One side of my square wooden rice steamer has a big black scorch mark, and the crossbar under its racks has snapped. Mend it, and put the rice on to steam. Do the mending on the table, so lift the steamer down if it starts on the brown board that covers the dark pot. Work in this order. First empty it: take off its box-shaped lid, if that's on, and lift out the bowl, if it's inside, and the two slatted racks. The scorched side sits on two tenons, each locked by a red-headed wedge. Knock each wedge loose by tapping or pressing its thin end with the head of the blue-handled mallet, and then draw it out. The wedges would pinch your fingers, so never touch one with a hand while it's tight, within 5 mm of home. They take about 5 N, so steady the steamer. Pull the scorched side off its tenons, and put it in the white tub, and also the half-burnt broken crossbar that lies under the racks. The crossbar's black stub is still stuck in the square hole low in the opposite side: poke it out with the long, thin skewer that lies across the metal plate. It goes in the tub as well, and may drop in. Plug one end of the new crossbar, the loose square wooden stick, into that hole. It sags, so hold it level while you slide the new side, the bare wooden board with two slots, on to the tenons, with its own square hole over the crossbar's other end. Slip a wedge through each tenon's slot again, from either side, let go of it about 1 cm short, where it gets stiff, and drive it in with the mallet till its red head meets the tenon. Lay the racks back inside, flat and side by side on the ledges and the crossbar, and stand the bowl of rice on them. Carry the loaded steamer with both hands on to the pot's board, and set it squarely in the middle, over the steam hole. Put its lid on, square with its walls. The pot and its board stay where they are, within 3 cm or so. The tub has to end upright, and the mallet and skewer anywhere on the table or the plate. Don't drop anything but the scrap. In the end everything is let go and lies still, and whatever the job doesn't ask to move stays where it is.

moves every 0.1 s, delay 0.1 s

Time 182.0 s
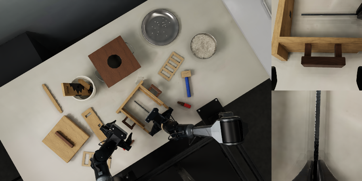C584 R522828250470592524563500578004 L483808238537578551579503439089

L506500497499501496500
L506499498499501496500
L506499498499501496500
L506499498499501497500
L506499498499501497500
L505499498499501497500
L504499498499501497500
L504499498499501497500
L505499498499501497500
L505499498499501497500
L505499498499501497500
L505499498499501497500
R497498501501500500497 L507502499494501501500
R495497503502499500497 L509504501488500506500
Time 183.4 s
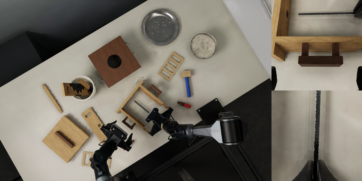C584 R523829250470592524563500578004 L484809237538578550578501438089

R492497505 L508505503484500511500
R488496507 L505506505483499513500
R490496506 L504512508489499509500
R493496503 L505517509495499505500
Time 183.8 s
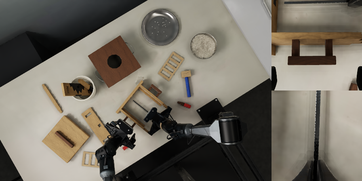C584 R521829252470592525561498579004 L487811237530589534578498437089

R496497501 L506518509
R496497500 L505515509
R497497501 L505512506
R497497501 L505510504
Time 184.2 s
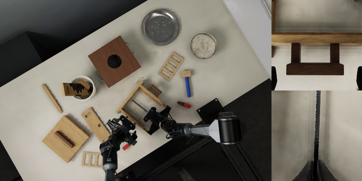C584 R520828252470592525560498580004 L488816240526591532578499437089

R497497501 L505509503
R497497500 L505509503
R497497500 L504506502
R497497500 L504505501
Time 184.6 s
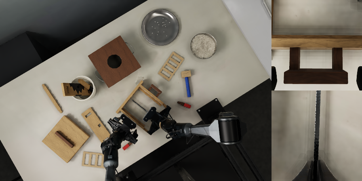C584 R520828252470592525560498580004 L489819241526591532578500437089

R497497500 L504505500
R497497500 L504504500500500499488
R498498500 L503503500500500499488
L503502500500500499472
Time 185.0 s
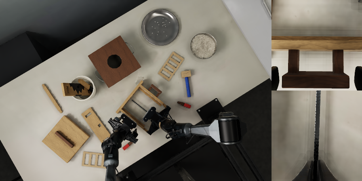C584 R520828252469592525561499579004 L489820241526591532578499438081

L503502499500501500477
L502501499500501500489
L502501499500501500492
L503501499500501500492
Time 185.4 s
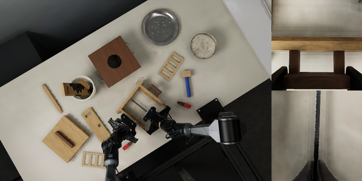C584 R519828252469592525561499579004 L489820242527591533578500438064

L502501499500501500492
L500501499
L498501498
L498501498
L499501498
L500501498
L500501498
L500501498
L500501498
L500501498
L500501498
L500501498
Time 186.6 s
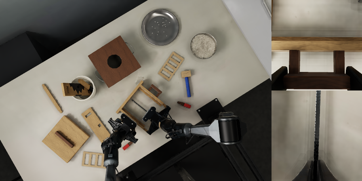C584 R519828252469592525561499579004 L489820242527591533578500437064

hold
hold
hold
hold
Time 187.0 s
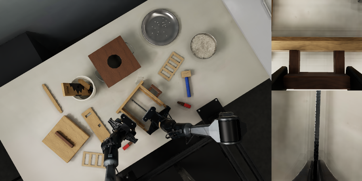C584 R519828252469592525561499579004 L489820242527591533578500437064

R498500502
R497500503
R497500505500501500497
R497500507
R493498510 L502501498
R489496513 L503501497
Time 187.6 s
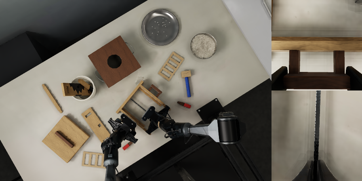C584 R518828253469592525562499578004 L489820242527591533578500437064

R486494514 L504501496
R485494516 L505501495
R485496516 L507501495
R487498514 L508501494
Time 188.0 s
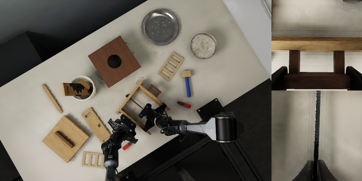C584 R514827256470592525562499578004 L489820241526590534579500438064

R492499509 L508501495
R497500506 L507502496
R500500504 L507502496
R500500503 L506501497
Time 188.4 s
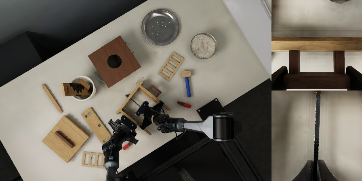C584 R511826258470592525562499578004 L489820241526590535579501439064

R506503498 L504502499
R513506493 L501502500
R520506487 L502501500
R521503485 L502502500
R518500486 L502502500
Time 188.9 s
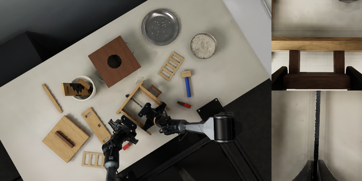C584 R515828256471592526563497578004 L489820241526590535579501438064

R514498489 L502501500
R511498491 L502501500
R510498493 L502502500
R509499493 L502502500
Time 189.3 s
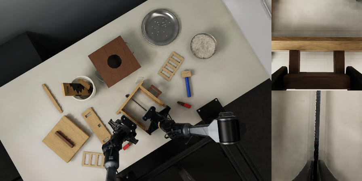C584 R520828252471592526563498578004 L489820241526590535579501438064

R509499494 L502501500
R508499494 L502502500
R509499494 L502501500
R506499496 L502501500
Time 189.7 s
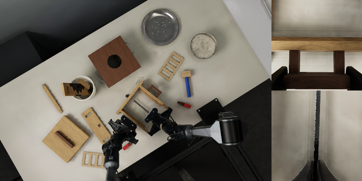C584 R522828250471592526563498578004 L489820241526590535579501438064

R504499498 L502501500
R503499500 L502502500
R503499501 L502502500
R503499500 L502501500
R503499500 L502501500
R503500501 L502501500
R503500501 L502501500
R502499500 L502501500
R502499500 L502501500
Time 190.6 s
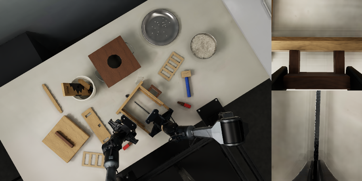C584 R523828249470592526563498578004 L489820241526590534579501438064

R502499500 L502501500
R502499500
R502499500
R502500500
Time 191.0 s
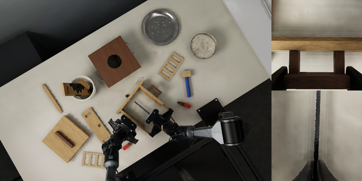C584 R523827249470592526563499578004 L489820241526590534578501438064

hold
hold
hold
hold
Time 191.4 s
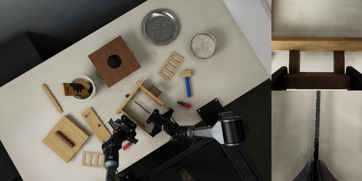C584 R523828250470592526562498578004 L489820241526590534578501438064

R509490494501500501497
R517479487501499502497
R517479487
R510474499502500501497
R503469508502501501497
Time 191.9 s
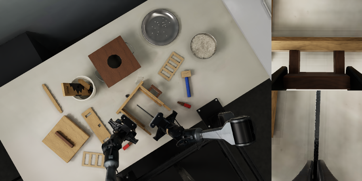C584 R527821246466590526561500580004 L489820241526590534578501438064

R499463513503501501497
R490465521502502501497 L501501500499501500490
R484470528502503501497 L500501500499503500490
R481474533502503500497 L500501501499505500490
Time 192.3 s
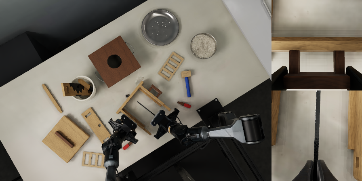C584 R526811250465589529562499579004 L489820241526590533578501437064

R479480536502503499497 L500501500500506500490
R479487538502504498497 L499500500500506500490
R480492539502504498497 L499500499500506500490
R487496527501503498497 L499500498500505500490
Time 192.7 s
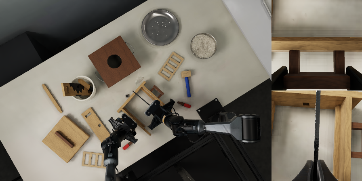C584 R519804262466588533565497576004 L490820242528590532574500433064

R487497528 L498500498500505500490
R486498533500503498497 L497500499500505500490
R484497541501503498497 L497500500501506501490
R489498529 L497500500501504501490
